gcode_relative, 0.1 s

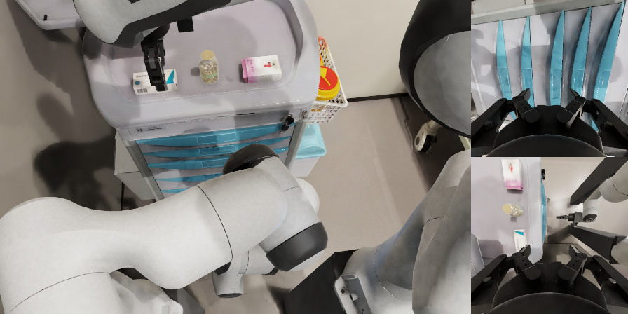R 429 142 230, 0 0 -100, -100 0 0, 85. L 360 59 -298, 98 0 -19, 19 0 98, 85. Camera -70 58 769, 46 -6 -88, -13 -99 0

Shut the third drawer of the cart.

M2
